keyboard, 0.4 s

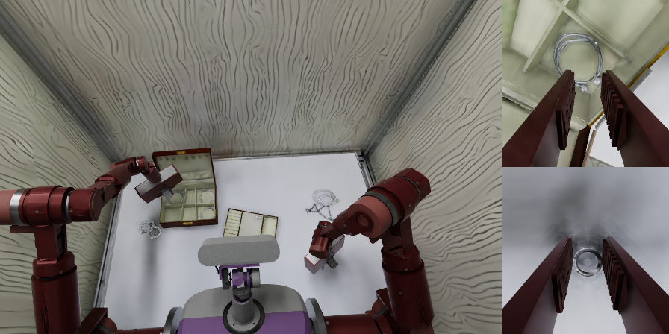R 277 1118 188, 17 96 -20, -77 0 -64, 21. L -353 1052 457, -1 100 8, -80 4 -60, 19. Camera 1142, -1 87 49, 100 1 0

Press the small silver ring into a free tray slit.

R> a4 r22 w2 x4
